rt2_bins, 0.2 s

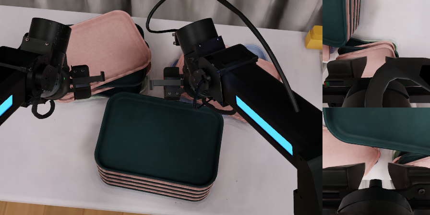R 418 -71 143, 40 12 -91, -9 99 10, 39. L 407 165 148, 40 -6 -91, -10 99 -11, 39. Camera 0 1 898, 44 -2 -90, 1 -100 3

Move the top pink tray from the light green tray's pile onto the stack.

0 167 150 121 129 120 150 134 150 148 122 127 132 150 132
